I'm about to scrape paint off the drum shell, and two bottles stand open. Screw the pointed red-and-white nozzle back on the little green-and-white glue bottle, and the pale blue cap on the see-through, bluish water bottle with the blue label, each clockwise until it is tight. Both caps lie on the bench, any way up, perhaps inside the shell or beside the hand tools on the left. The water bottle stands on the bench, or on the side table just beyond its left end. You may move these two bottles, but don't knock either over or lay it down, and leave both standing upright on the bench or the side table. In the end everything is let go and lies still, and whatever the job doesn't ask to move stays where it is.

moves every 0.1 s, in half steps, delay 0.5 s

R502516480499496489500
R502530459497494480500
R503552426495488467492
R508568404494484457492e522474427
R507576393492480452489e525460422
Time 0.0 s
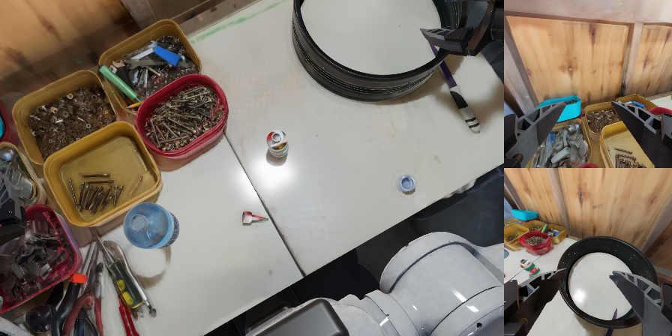C577 R582681360432559543555502584079e621667257 L391677285477524594597500524079e457706182

R509582386488478448493
R508582383485476452491
R505580385485476454494
R505580385485474454491e512444452
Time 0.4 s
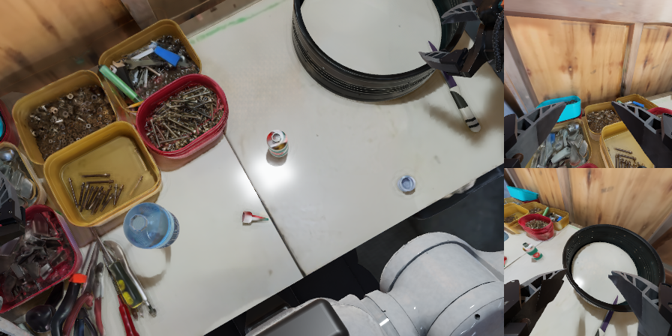C577 R583688350441571539549494587074e623666251 L391677285477524594597500524079e457706182

R506580381480472454494e511440464
R508578383477474458492
R504572390478476462494
R502554417483480472495
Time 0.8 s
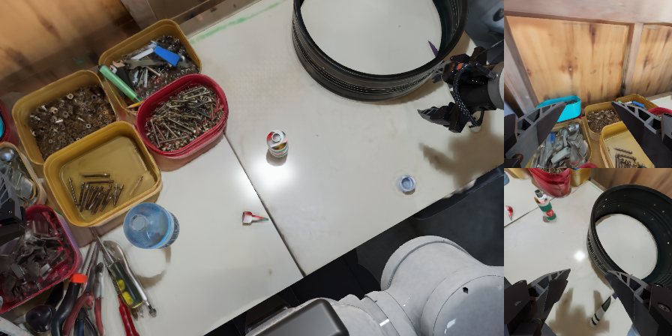C577 R585704328465590525532486594062e626659238 L391677285477524594597500524079e457706182

R499540439485486481500e502494507
R499520468492494491500e499508504
R492506491
hold
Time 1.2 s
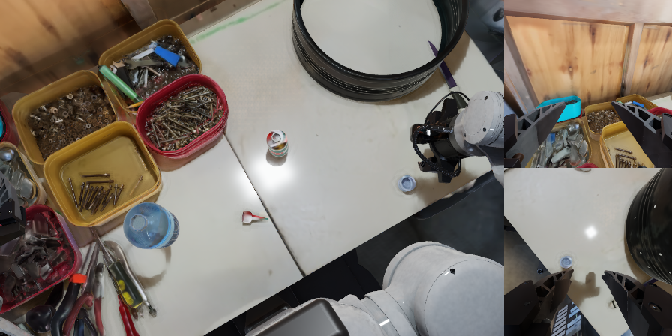C577 R587720306493599510511491599052e628649231 L391677285477524594597500524079e457706182

hold
hold
hold
R494524498
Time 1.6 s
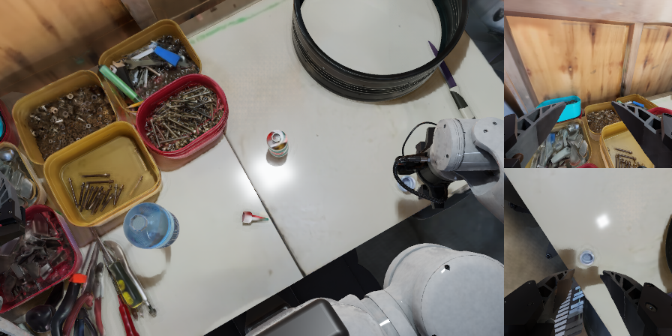C577 R587726296504600502502498600049e629646232 L391677285477524594597500524079e457706182

R488548498
R487558494
R491558495e494532513
R495548496498498499493e493536504
R494540498499500502493
R498522501
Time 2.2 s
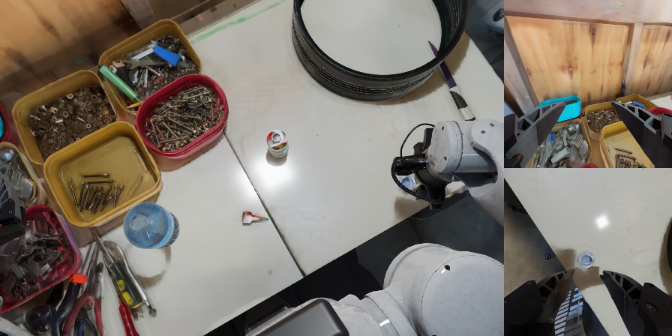C577 R586729296503600503502497600049e629647233 L391677285477524594597500524079e457706182

R500508500
hold
hold
hold
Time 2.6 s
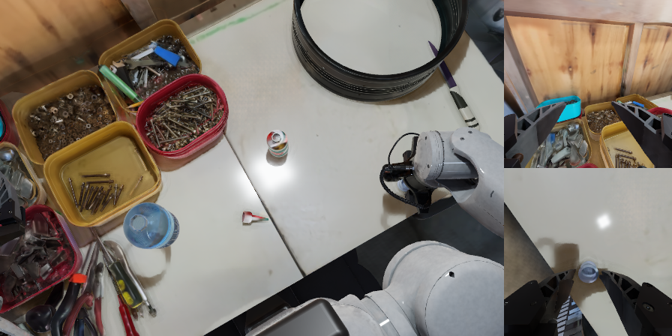C577 R585740295504600502501498600044e628652235 L391677285477524594597500524079e457706182

R502500501501500498460 L523500507494510498500
R502500501501500498460 L546500514490522499500
R500500500500500500469 L580494524488538498488
R498500499500500500469 L602496530485550495488
R498474499500500500469 L609498535489556495484
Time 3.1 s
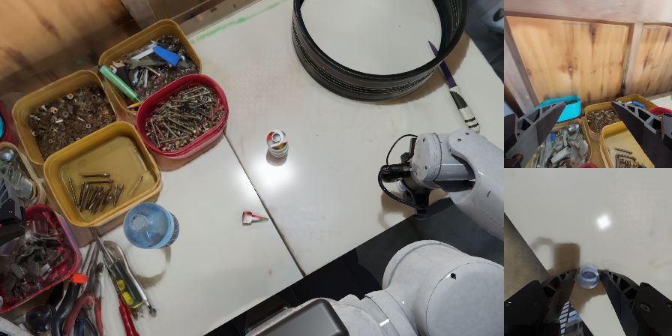C577 R585742295503600502502498600042e628653235 L391677285477524594597500524079e456706181

R498448499e498498485 L609498535493556494490
R469430507499490516490e497504480 L609500533493554488487
R435422514499482531490 L609498533492554485491
R410422521502478542490 L607498532489554480493e433464543
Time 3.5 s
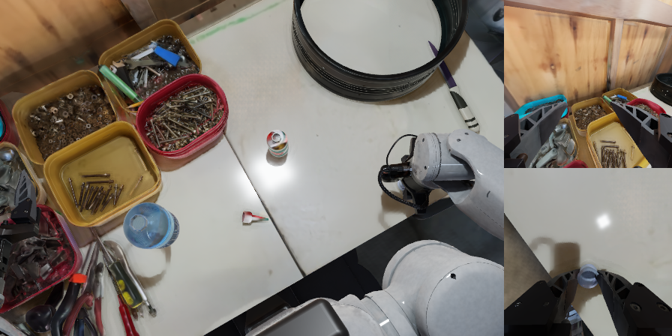C577 R585742296504600502502498600032e628653235 L404677288497531595600499503071e449704179

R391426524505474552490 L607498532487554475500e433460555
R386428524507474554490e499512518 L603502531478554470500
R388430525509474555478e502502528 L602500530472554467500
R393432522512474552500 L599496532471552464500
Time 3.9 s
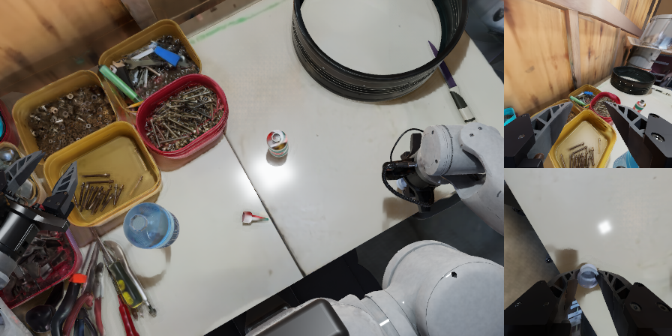C577 R580731295495600500497500600031e627653233 L427676294537535586593491464053e435698182

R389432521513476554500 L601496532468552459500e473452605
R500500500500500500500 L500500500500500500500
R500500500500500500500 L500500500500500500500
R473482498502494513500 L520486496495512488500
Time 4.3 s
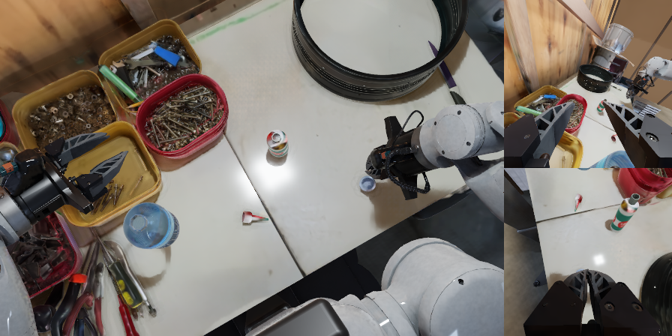C577 R557716298458591497478493597001e626658235 L450676300574532560568467434049e424691194

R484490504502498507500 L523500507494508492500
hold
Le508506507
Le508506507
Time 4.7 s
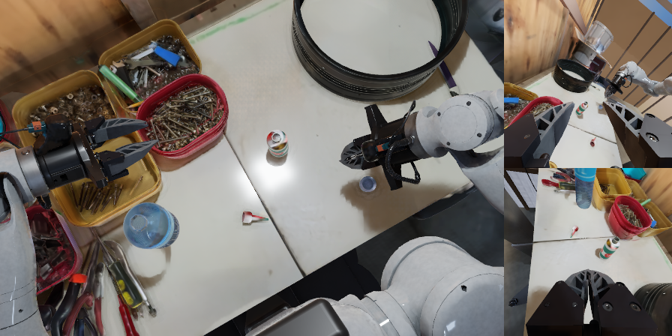C577 R545709301441581496471484594000e626660238 L461675303588525540547451427049e419685205

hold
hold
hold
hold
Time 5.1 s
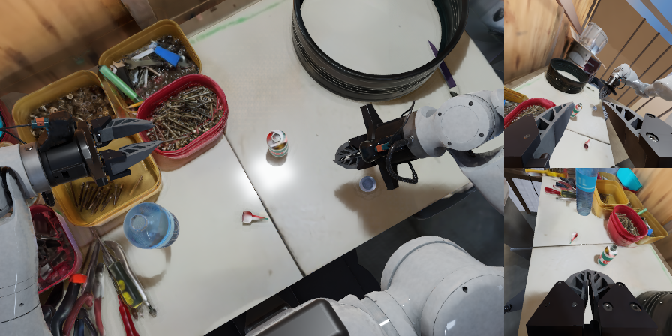C577 R542707300438578496470481594000e626661238 L463674303591522536542447426049e419685207

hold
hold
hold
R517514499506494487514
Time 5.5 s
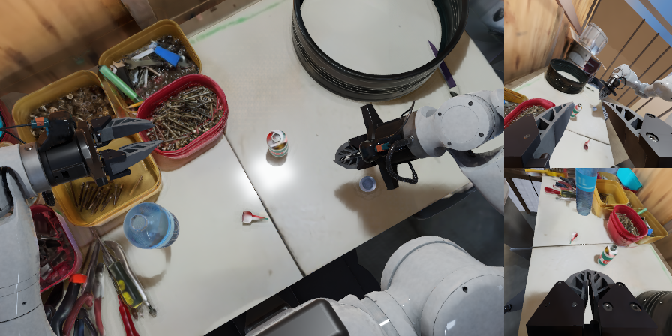C577 R542707300438578496470482594000e626661238 L463674303591521536542447426049e420686207

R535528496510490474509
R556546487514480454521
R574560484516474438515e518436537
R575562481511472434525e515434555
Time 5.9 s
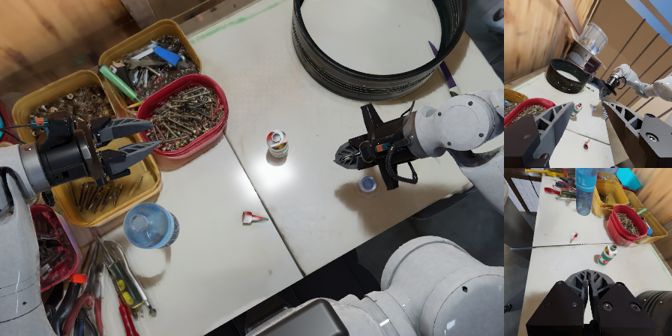C577 R542707301438578496470482594000e626660239 L463674303591521536542447426049e420686207

R576562477506472437517
R556548479504476453516
R537536480500482466509
R519518487499492483505
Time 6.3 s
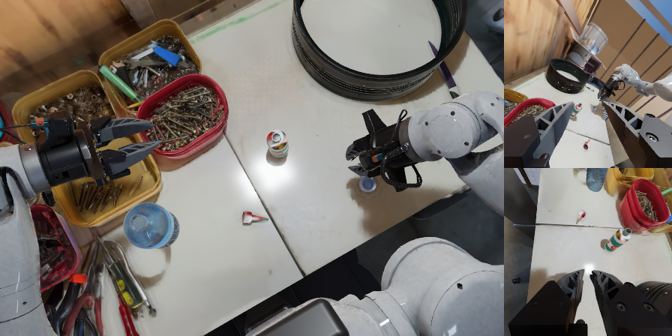C577 R551715301460592499457482589019e627656241 L463674303591521536542447426049e420686207

R505506491497496495500e498506506
Re499510498
hold
hold
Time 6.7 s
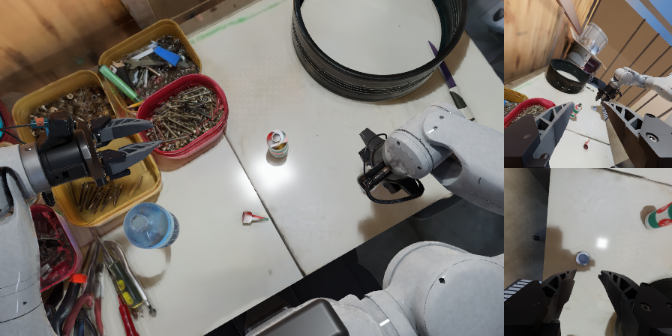C577 R565725298499600502439497579045e629646252 L463674303591521536542447426049e420686207

hold
hold
hold
R495524496
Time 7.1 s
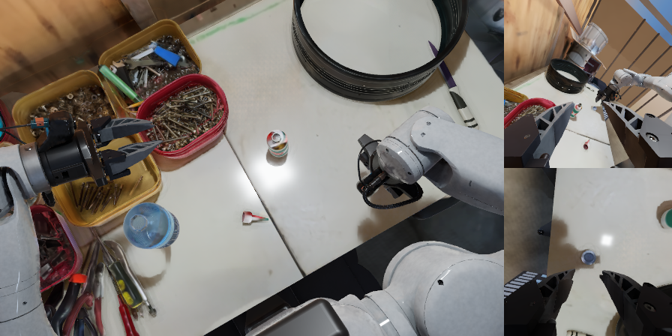C577 R566727297503600502437501577047e628645255 L463674303591521536542447426049e420686207

R487548494
R489558488
R491558487e491508531
R498550491499500498494e492514521
R498542499500500500494
R499522502
R501508498
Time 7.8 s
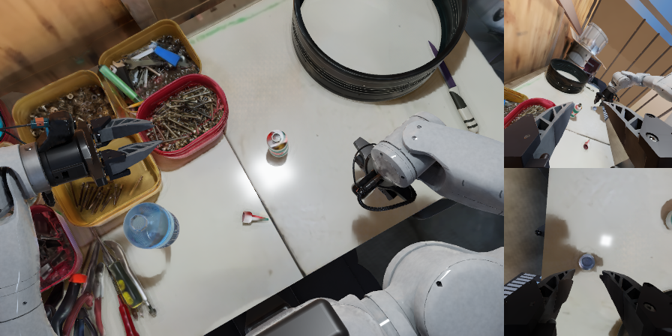C577 R565733297503600502437500578047e628645258 L463674303591521536542447426049e420686207

hold
hold
hold
hold
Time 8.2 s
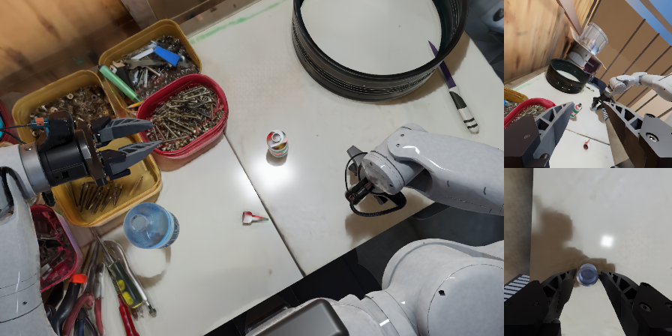C577 R564742296503600502437501578042e626646263 L463674303591521536542447426049e420686207

R500500500500500500492 L517500505496510493500
R500502500500500500492 L534500512489520486500
R500502500500500500461 L554502520482528476500
R500502500500500500465 L566502524480534469500e504464578
R500500500500500500470 L558504522483528472500e496458563
R500500500500500500470e500512492 L540510518486520483500
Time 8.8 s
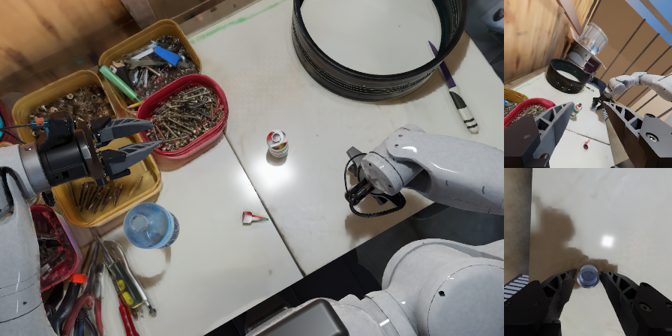C577 R564743295503600502437501577040e626646263 L464674303591521535540446426049e421685209

R500476500500500500470e506514475 L520510510493510494500
R498450501 L507506504
R468426509501498519490 Le482478499
R440416513500496535490 Le478474498
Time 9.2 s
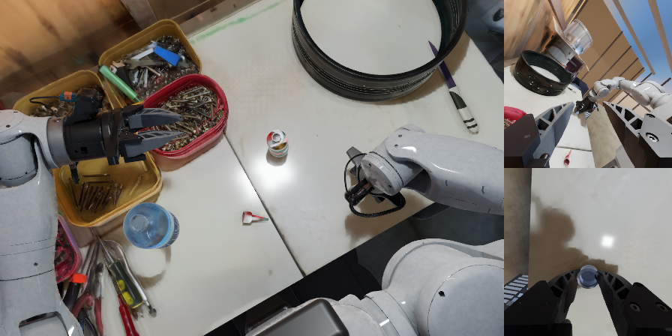C577 R564743295503600502437501577031e626646263 L475673306599504514513433427049e422682220

R416414523500496550490 L501508498
R400414527501496561490 L501504498
R397416530502496563490e497522476
R399416530502496563490e496516493 Le480472498
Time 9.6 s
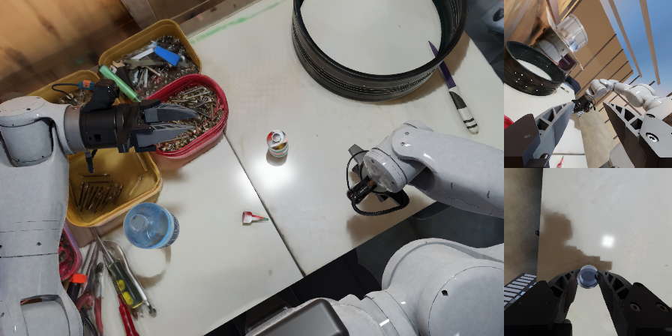C577 R563736295501600500436501577031e627649258 L479674308600499507504429429049e421677225

R405420526501496559490 Le477468499
R403420525501496561490 L500508500
R399420522500494563490
R399422522501496561490
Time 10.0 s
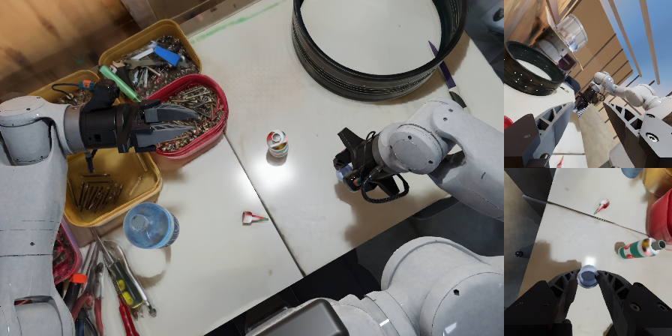C577 R544719298464593497437478575031e627656249 L478674308600499507505429429049e419674225

R398422520501496561490 Le484472499
R399420518503494561490 Le481470501
R404426515503496559490 L498508499
R408430514502496555490
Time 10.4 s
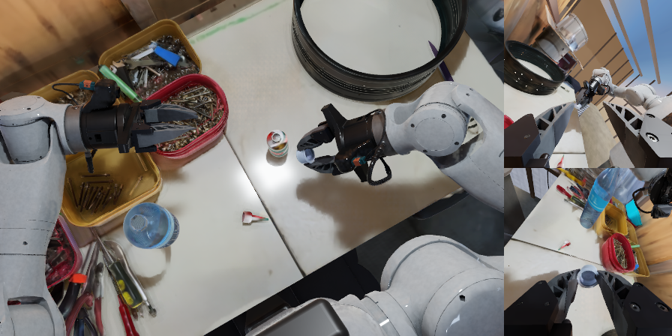C577 R523702302426567495451452573031e626659250 L479674308600500507505429429049e417671225

R431448509501496540490
R448462505502496528490e465548525
R473480500502498515490e477538508 Le489480501
R490490499502498507490 Le491482502
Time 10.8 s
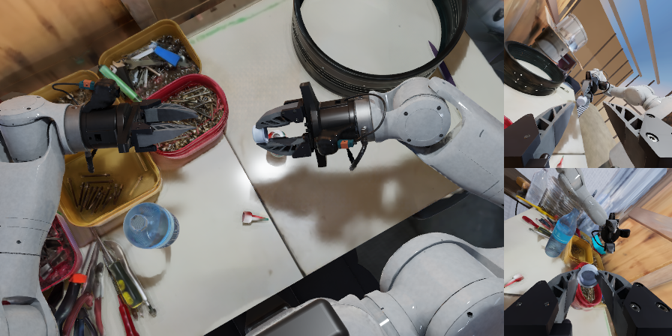C577 R502684307404527494477434571031e623664257 L479674308600500507505429429049e415669225

hold
hold
R497502495
R497502495
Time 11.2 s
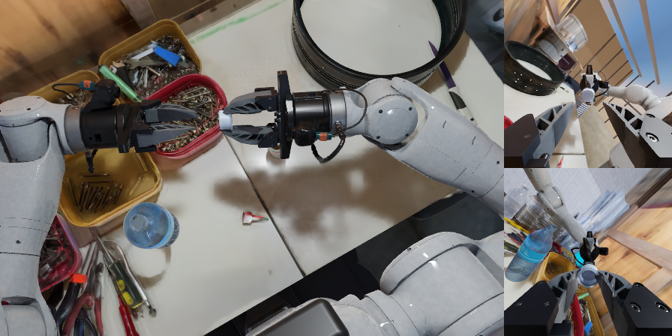C577 R489675309400501493494430571031e617669265 L479674308600499507505429429049e415668225

hold
hold
hold
hold
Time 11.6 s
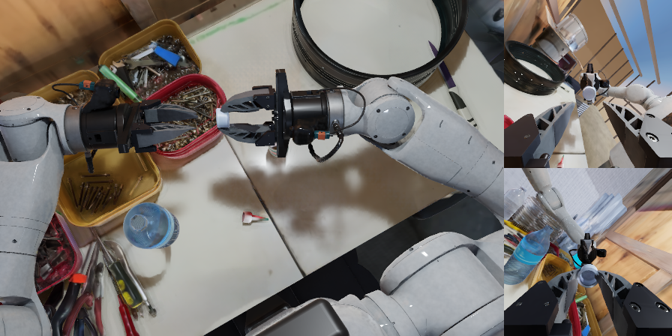C577 R489674309400499493495430571031e616671266 L478674308600500507505429429049e414666225

L518496501499502502500
L539494503498504506500
L549492502499506504500
L548492502
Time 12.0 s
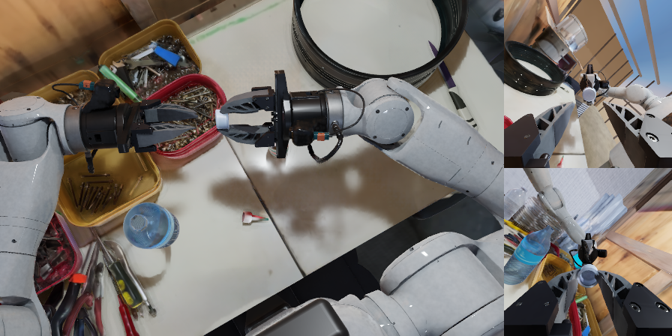C577 R488674309400499492495429571031e616671266 L478674308600500507505429429049e414666225

L542496500
L536496498e500494506
L521498498500502500460e498490506
L507502496501502502460
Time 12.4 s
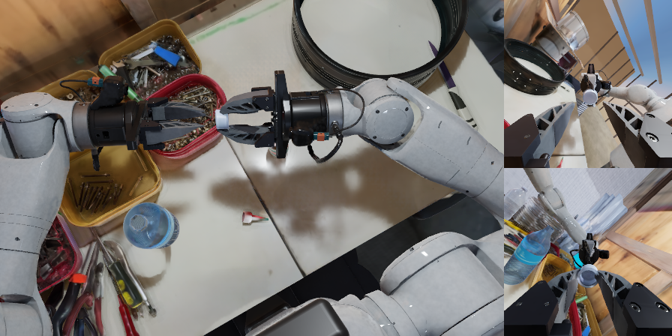C577 R488674309400499492495429571031e616671266 L483674309600502506506429430049e414666226

L502500499500500500465
L502500499500500500469
L502500499500500500470
L502500499500502500470
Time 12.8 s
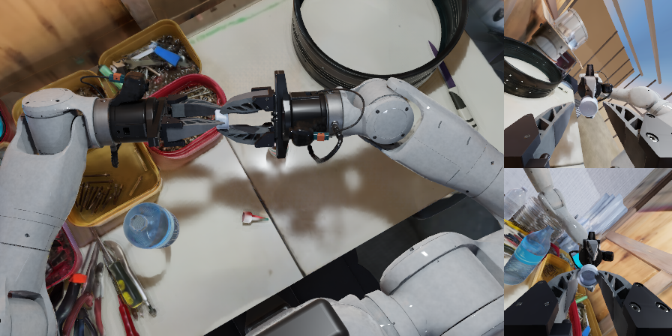C577 R488674309400499492495429571031e616671266 L490673310600502505505429430042e415666228

hold
hold
hold
hold
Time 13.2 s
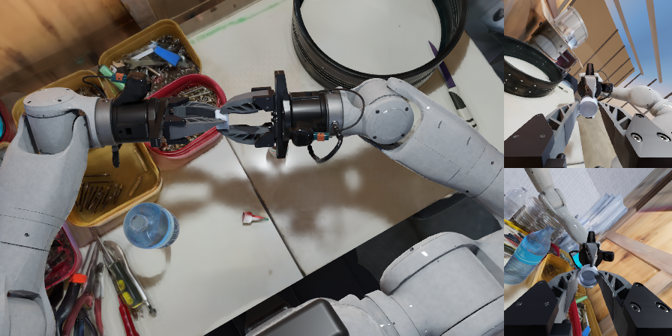C577 R488674309400499492495429570031e616671266 L491673309600502505505429430031e415666228

hold
hold
R500500500500500500520
R500500500500500500520
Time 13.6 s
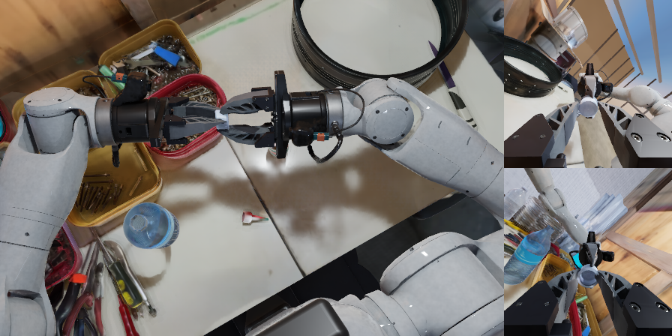C577 R488674309400499492495429570031e616671266 L491673309600502505505429430031e415666228

R502500501500500500517
L496500501
hold
hold
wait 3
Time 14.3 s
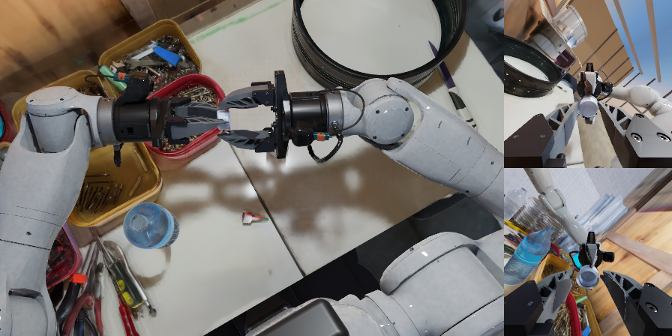C577 R488674309400499492495429570049e617671265 L491673309600502504505429430031e415665228

R524500503 L476498497501498502490
R547500504 L454498495501498504490
R523524473478490491507 L443484468505500533490
R488544442456478485507 L442470443511502560490
R454558417443468481514 L441448424518508574490
R436560408437464479511 L445454419516512580490e456370443
R429554408439462482514 L443468418516514580490e472370448
R430544414442466485509 L441486418513514581490
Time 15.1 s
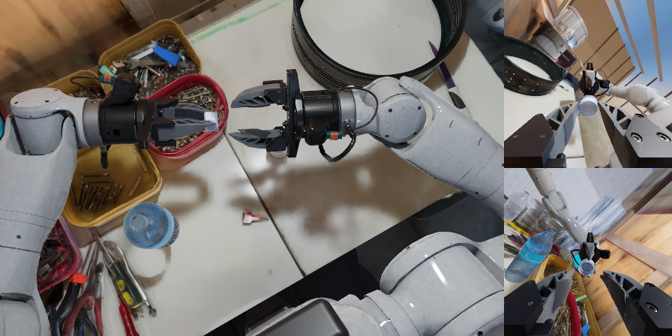C577 R493674308400499491494431573051e618669264 L485673307600508505509430430031e412662226

R444530437455476489509 L442506416509516582490
R459520454469482491505 L442518416507520581490
R479510479485490495500 L443532418504520576490
R492502493e487514496 L444538423503518574490e542366452
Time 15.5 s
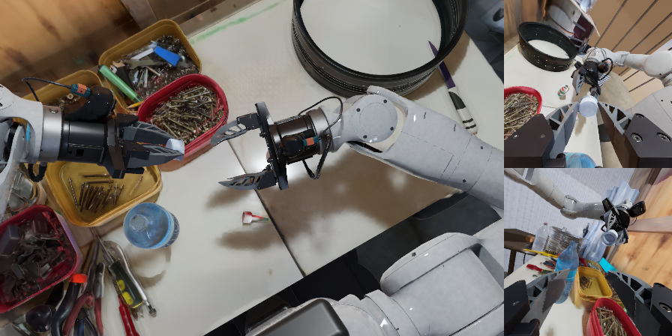C577 R485686291406504467468470590067e614670272 L472666293582557504538450423031e403641215

Re496508493 L455530441499514558490e543390467
L466520454498510541490
L482512478498504520490
L495504490498502506490e511482497
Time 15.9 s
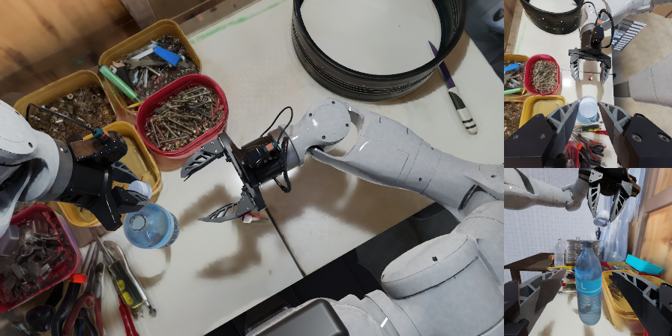C577 R475693279412500452452499588078e602682275 L459669277537593501549482415031e403619205

hold
hold
hold
hold
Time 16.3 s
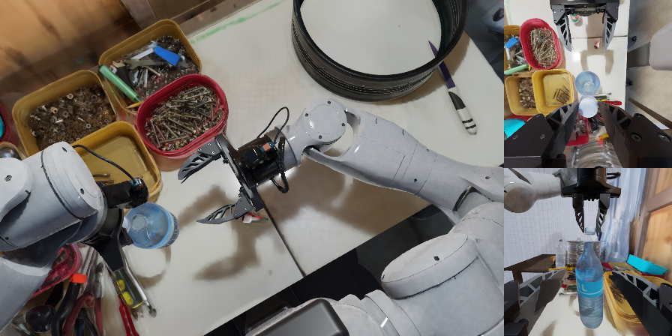C577 R475692279413499451451500587078e601684275 L451674266502600500545499411031e409600199

R482500490
R462500480
R443496466
R432494461
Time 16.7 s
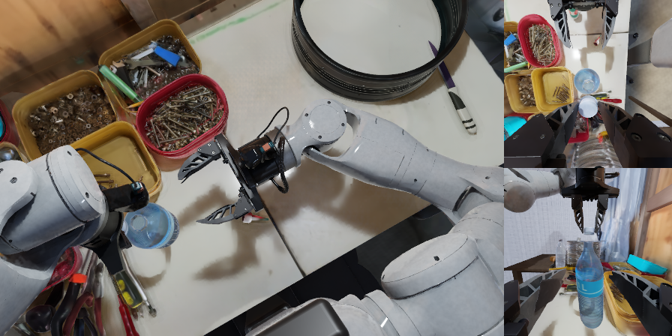C577 R475693279413500451451500587078e600684275 L450674266501600500545499411031e410598198

R433492459
R440494463
R450496471
R459496477e463524491
R477496487502500501460e478516491
